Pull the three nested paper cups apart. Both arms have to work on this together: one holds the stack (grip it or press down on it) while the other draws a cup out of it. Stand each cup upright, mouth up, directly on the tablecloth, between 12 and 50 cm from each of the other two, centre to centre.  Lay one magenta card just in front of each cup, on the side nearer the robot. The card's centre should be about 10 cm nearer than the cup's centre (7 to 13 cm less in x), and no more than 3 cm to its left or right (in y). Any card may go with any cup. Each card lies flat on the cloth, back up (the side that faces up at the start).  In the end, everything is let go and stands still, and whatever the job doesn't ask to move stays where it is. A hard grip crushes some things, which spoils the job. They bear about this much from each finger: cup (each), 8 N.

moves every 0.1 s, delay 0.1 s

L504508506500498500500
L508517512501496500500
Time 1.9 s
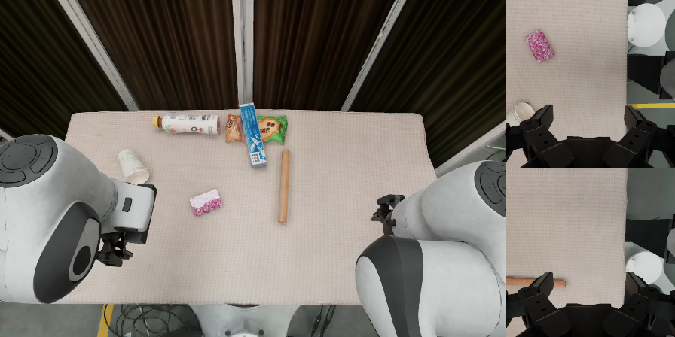C567 R561657274500600501494501400085e554574155 L440660281500600497491497400085e430573165

L513528520501493500500
L517539524500490500500
L521546527499489500500
L517538520498492499500
L517538521498492499500
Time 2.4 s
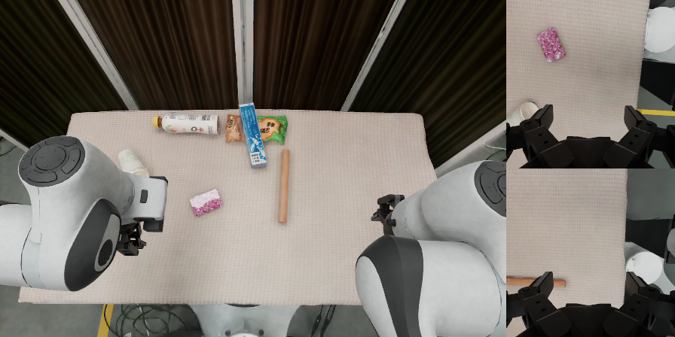C567 R561657274500600501494501400085e554574155 L443667288499600501500501400085e431570172

L518537523499491499500
L520539527500489499500
L517532521499491499500
L517535523498491499500
L518536526499490499500
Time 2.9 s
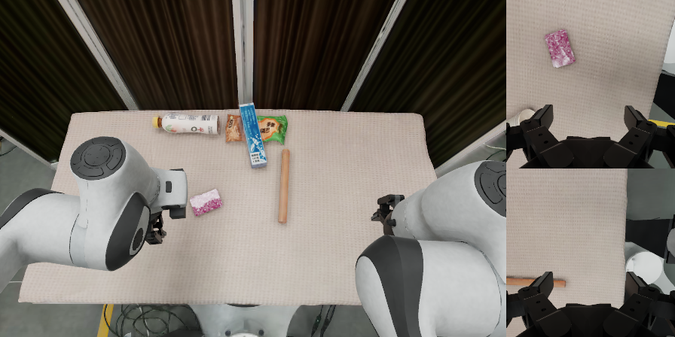C567 R561657274500600501494501400085e554574155 L448679295498600502509502400085e433566187

L519539530500489499500
L516533524499491499500
L515536525499491499500
L515537528499491499500
L516540531500490500500
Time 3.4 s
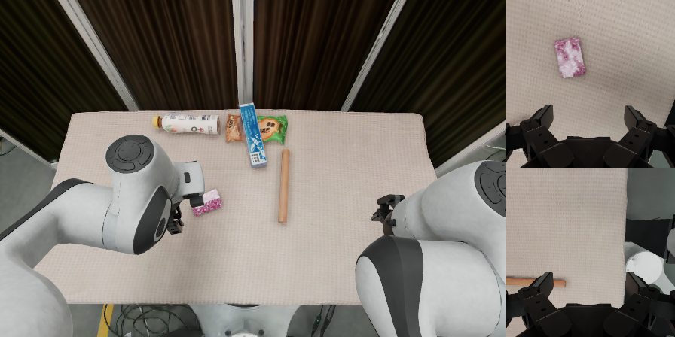C567 R561657274500600501494501400085e554574155 L454690302499600503520504402085e436565202

L513534525499492500500
L512538525499492501500
L512541525500491501500
L512543526501490501500
L510538522500492500500
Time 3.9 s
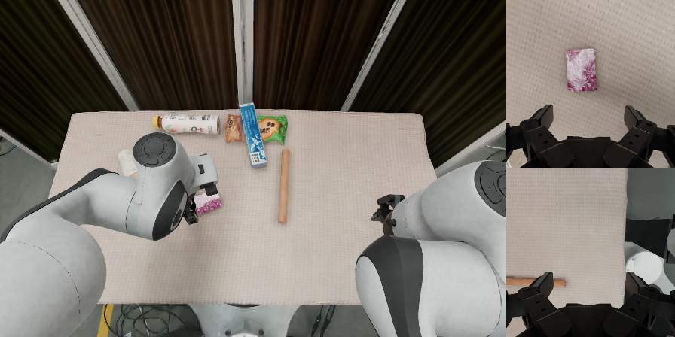C567 R561657274500600501494501400085e554574155 L459701310499600505531505405085e437567218

L508537517499495500500
L506534513
L504530511
L503527509
L502524508
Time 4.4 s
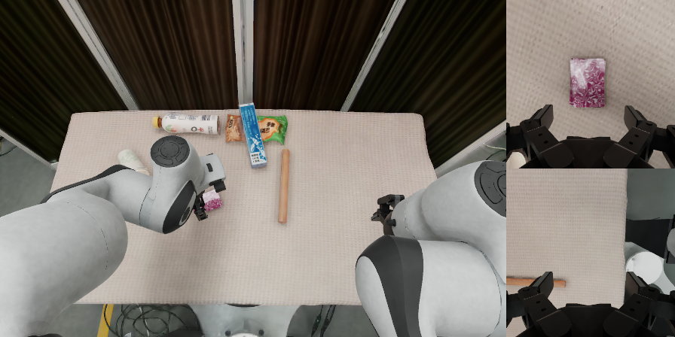C567 R561657274500600501494501400085e554574155 L462712314499600504536504407085e438571230

L501520507
L500518507
L500517506
L500517506
L500518506
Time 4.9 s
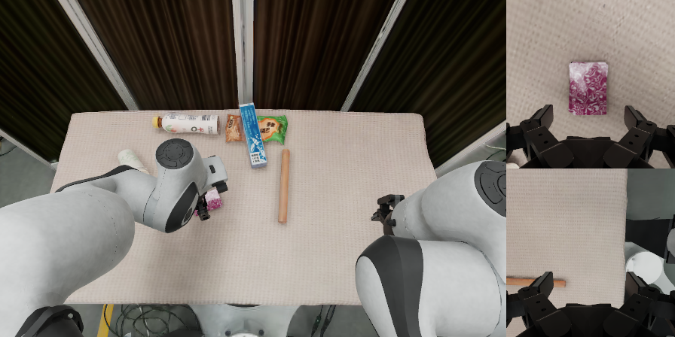C567 R561657274500600501494501400085e554574155 L463717315499600504536504407085e439573235

L500516506
L500513505
L500510505
L500508504
L500507504
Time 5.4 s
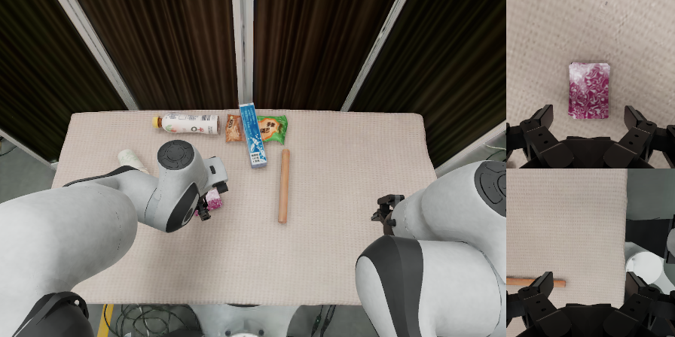C567 R561657274500600501494501400085e554574155 L463719316499600504536504407085e439574237

L500507503
L500507503
L501506502
L501504501
hold
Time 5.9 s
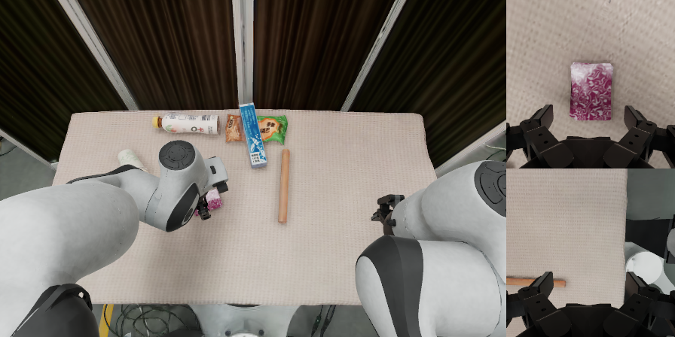C567 R561657274500600501494501400085e554574155 L463721317498600504536504407085e439575239

hold
L500498500
L499498500
L499498499
L499498499
L500498499
L500498499
L500498499
L500498499
L500498499
L500498499
L500498499
L500498499
L500498499
L499498499
L499498499
L499498499
L499499498
L499500498
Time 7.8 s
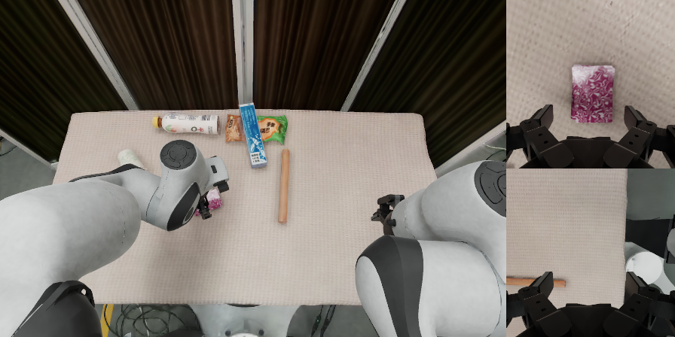C567 R561657274500600501494501400085e554574155 L463721317499600504536504407085e439576240

L499500498
L499500497
L503507498501498501491
L506512498501498501491
L508515499502497501492
L508516502
L506518503
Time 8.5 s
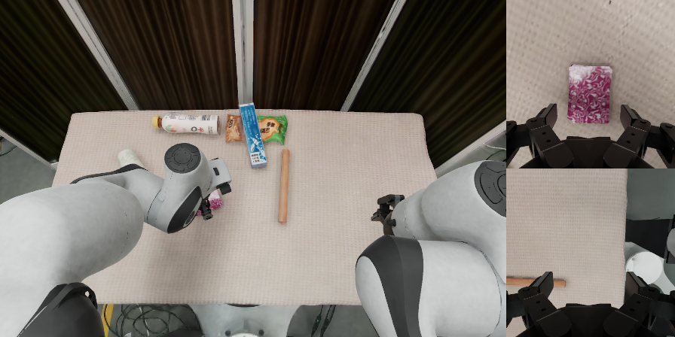C567 R561657274500600501494501400085e554574155 L464722316497600505538506408076e440576240

L504520505502499499500
L503521505502498499500
L503522505
L504522505502498500500
L504520505
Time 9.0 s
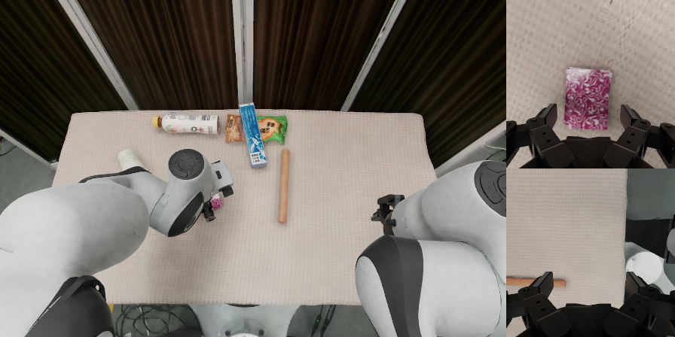C567 R561657274500600501494501400085e554574155 L465725316496600507540508409076e441577241

L504517505
L504514505
L503512506
L502511506
L502510506
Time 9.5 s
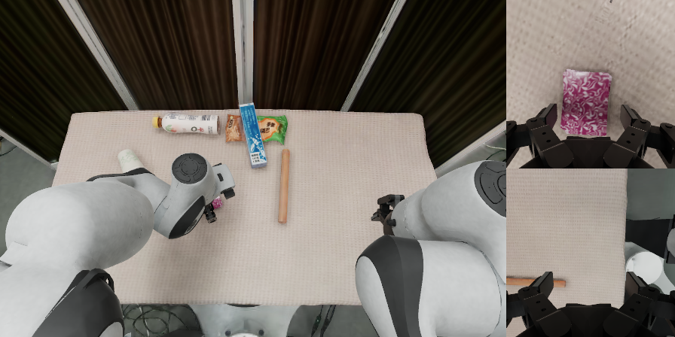C567 R561657274500600501494501400085e554574155 L465727316496600508540509409076e442578243

L502508505
L502505505
L502501504
L501499503
L500498501
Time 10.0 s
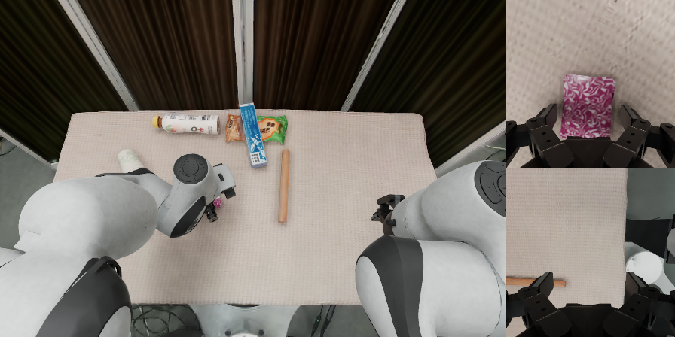C567 R561657274500600501494501400085e554574155 L466730317496600508541509409076e443580246

L499498499
L499498498
L499498498
L499498498
L499498498
L499498498
L499498498
L499498498
L499498498
L499498498
L499498498
L499498498
L499498498
L499498498
L499498498
L499498498500500500481
L499499498500500500481
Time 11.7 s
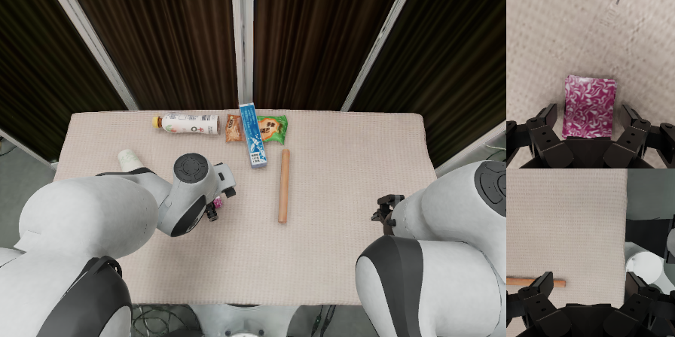C567 R561657274500600501494501400085e554574155 L466730317496600508541509409075e443580246

L499499499500500500483
hold
L499503502500500500489
L500503501500500500489
L501503501500500500491
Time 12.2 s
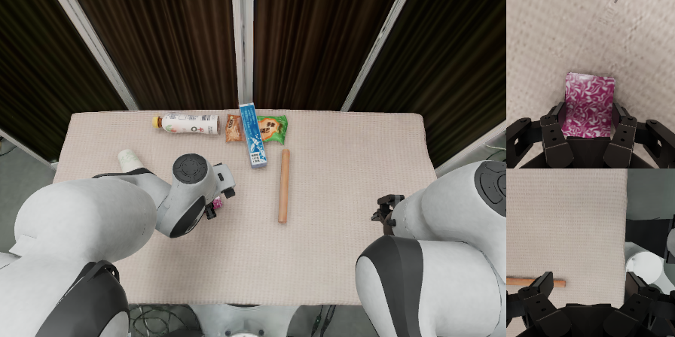C567 R561657274500600501494501400085e554574155 L465729317496600508541509409054e443579245

L501503501500500500494
L501503501500500500494
L501503501500500500494
L501503501
L501503501
L501503501
L501503501
L501503501
L501503501
L502494500
L503486500
L515482491
L527478483
L530476480
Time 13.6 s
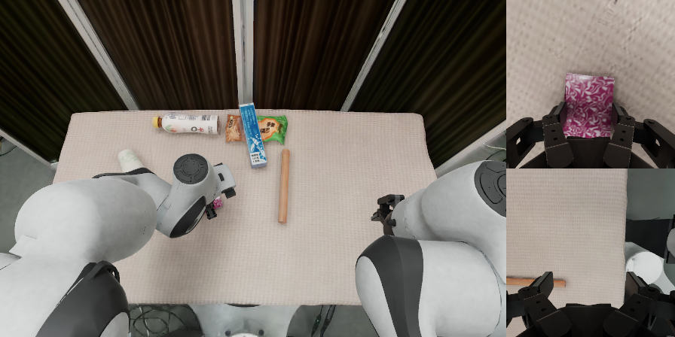C567 R561656274500600501494501400085e554574155 L467729317496600508541509409052e443579244

L535477473
L535480469
L534483467
L535485465
L535486465
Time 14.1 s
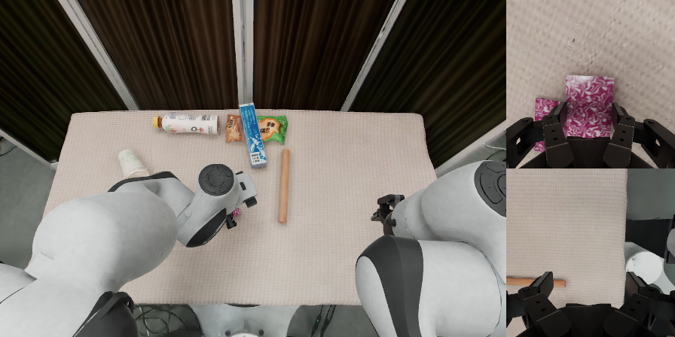C567 R561656274500600501494501400085e554574155 L481726309496600508541509409052e448577240

L534486467
L530488470
L524489475
L518490479
L513491483
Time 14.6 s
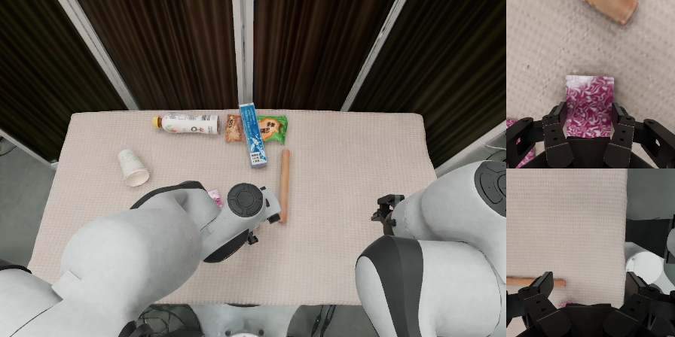C567 R561656274500600501494501400085e554574155 L494727299497600508541509409052e452577237

L509491486
L506494489
L503497491
L501499493
L501502494
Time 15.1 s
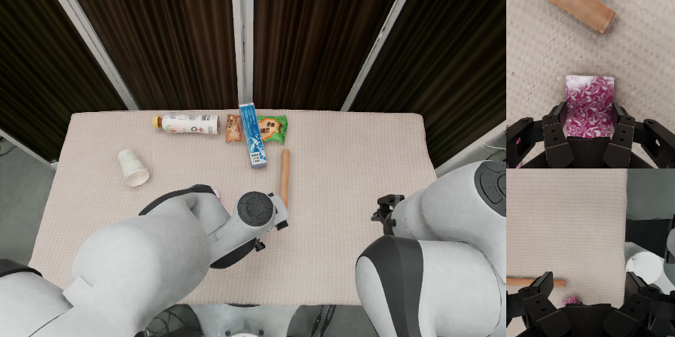C567 R561656274500600501494501400085e554574155 L498727295496600508541509409052e454577236

L501504495
L502505496
L502503498
L502501500
L502499501
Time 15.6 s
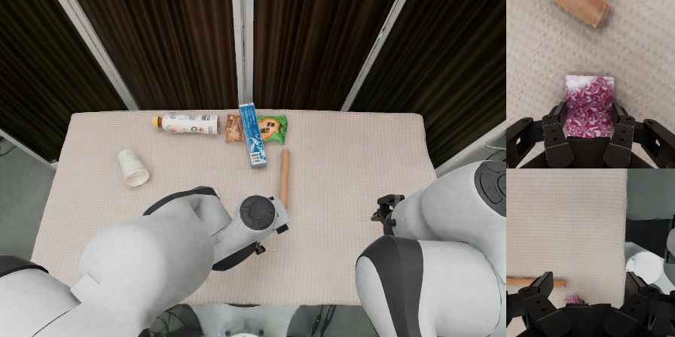C567 R561656274500600501494501400085e554574155 L498729293495600507541509409052e455577237

L502498502
L502498502
L502498502
L502498502
L502498502
L502498502501501498524
L502499502501501498524
L502499502501501498524
L502499501501501499512
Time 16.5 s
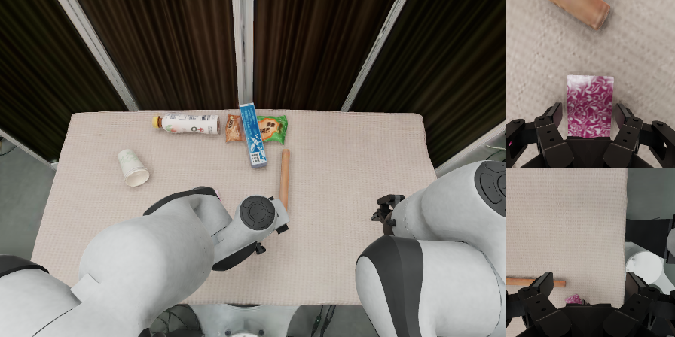C567 R561656274500600501494501400085e554574155 L498729293495600508541509409070e455577237

L499490502
L497481503
L485478512499501499500
L473476520
L467477522498501499500
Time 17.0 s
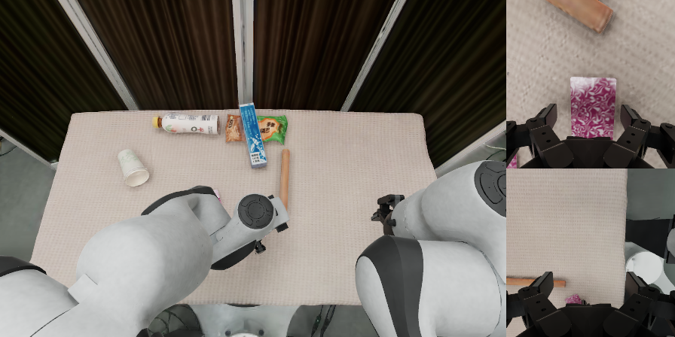C567 R561656274500600501494501400085e554574155 L497728296496600508540509409076e454577237

L462481523497501499500
L462485521496501499500
L464488520495501499500
L465489521495501499500
L466490523495502499500
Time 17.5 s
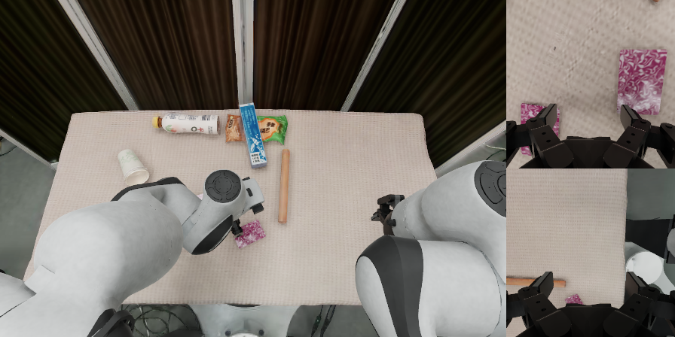C567 R561656274500600501494501400085e554574155 L482725306498600507539507408076e448576238

L468491523495502499500
L472496521495502499500
L479501517496501498500
L485505513496501498500
L490508510496501498500
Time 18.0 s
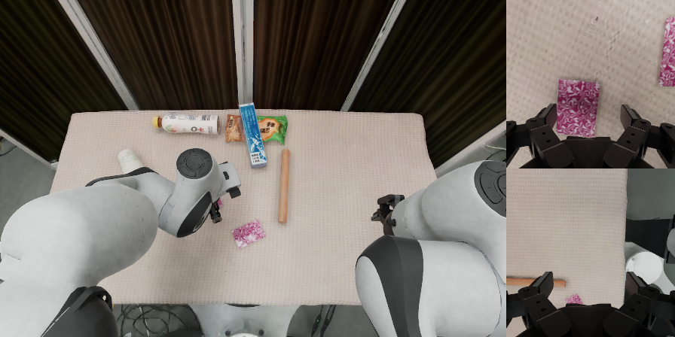C567 R561656274500600501494501400085e554574155 L469723315498600505538506408076e443576240

L494507508496501498500
L498507507497500498500
L501507505498500499500
L502508504
L502508504500500499500
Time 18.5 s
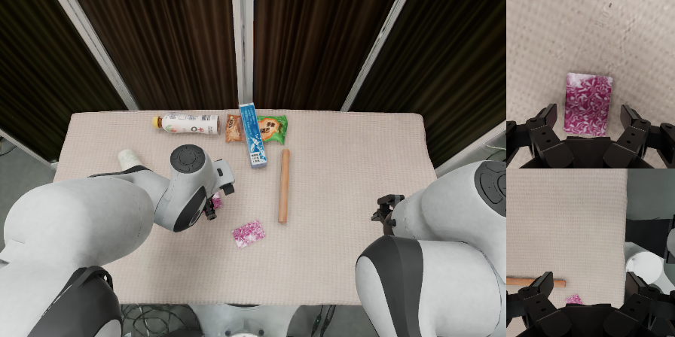C567 R561656274500600501494501400085e554574155 L466726317498600503538504407076e442578244

L501509504
L501509505502501500500
L501506504
L502503504
L503500503
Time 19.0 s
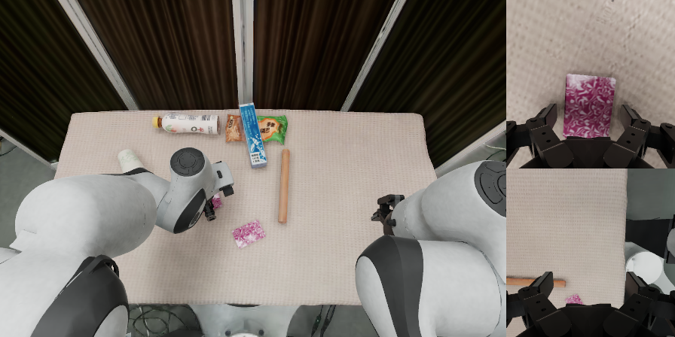C567 R561656274500600501494501400085e554574155 L465730317498600504537505407076e442580246

L503498503
L502498503
L502498503
L502498503
L501498502
hold
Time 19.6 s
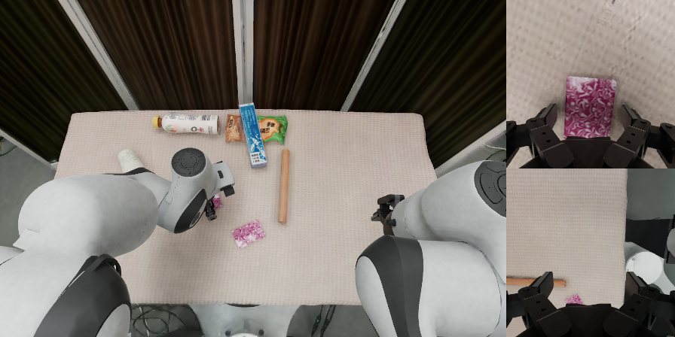C567 R561656274500600501494501400085e554574155 L466730318498600505537505407076e443580246

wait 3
L500501499498499499500
L500502499497500499500
L500502499497500499500
hold
L500502499498500499480
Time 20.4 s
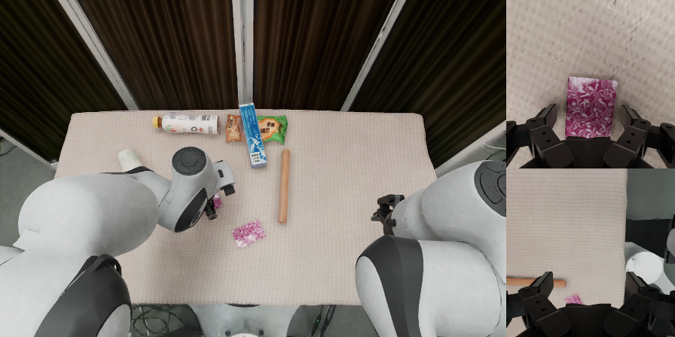C567 R561656274500600501494501400085e554574155 L466730318497600505537505407076e443580246

L501502499499500499480
L501502499499500499482
hold
L499500501500499499489
L499500501500499499489
